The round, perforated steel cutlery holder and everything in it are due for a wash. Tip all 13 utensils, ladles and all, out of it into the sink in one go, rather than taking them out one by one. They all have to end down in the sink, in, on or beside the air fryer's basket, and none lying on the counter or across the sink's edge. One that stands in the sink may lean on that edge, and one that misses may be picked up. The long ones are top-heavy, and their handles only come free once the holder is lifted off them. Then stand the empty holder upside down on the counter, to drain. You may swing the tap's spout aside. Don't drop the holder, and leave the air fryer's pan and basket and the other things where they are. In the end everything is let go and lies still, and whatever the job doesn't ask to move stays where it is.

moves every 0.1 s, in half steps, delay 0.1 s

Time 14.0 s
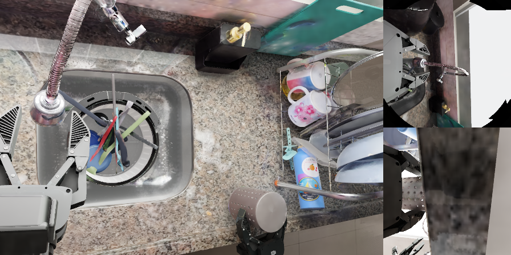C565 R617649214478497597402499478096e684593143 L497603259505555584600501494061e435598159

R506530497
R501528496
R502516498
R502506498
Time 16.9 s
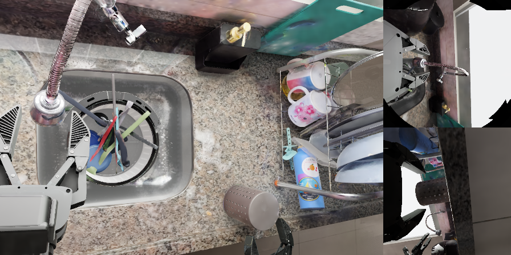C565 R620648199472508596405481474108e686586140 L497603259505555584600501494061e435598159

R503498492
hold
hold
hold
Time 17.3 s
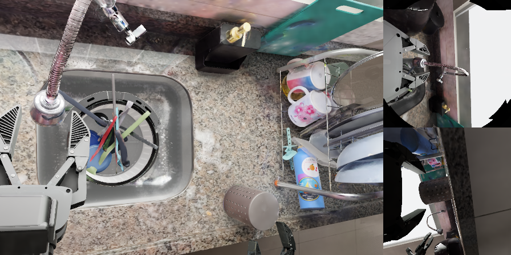C565 R621647198471510595406478474108e687584141 L497603259505555584600501494061e435598159

hold
hold
hold
hold
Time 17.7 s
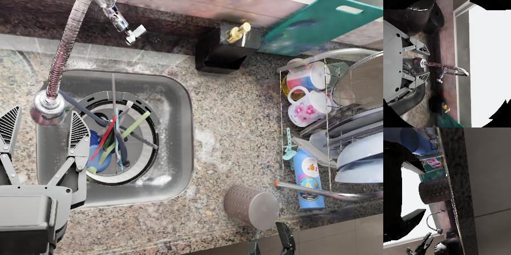C565 R621647197471510595406478474108e687584140 L497603259505555584600501494061e435598159

hold
hold
hold
hold
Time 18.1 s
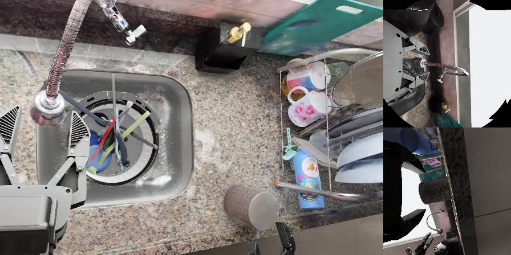C565 R621647197471510595406478474108e687584140 L497603259505555584600501494061e435598159

hold
hold
hold
hold
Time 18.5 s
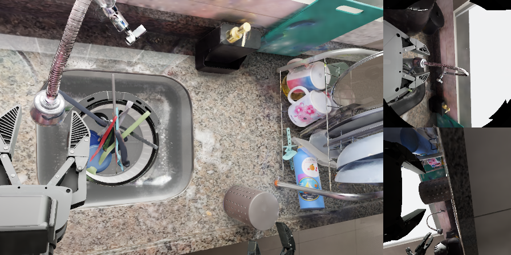C565 R621647197471510595406478474108e687584140 L497603259505555584600501494061e435598159

done
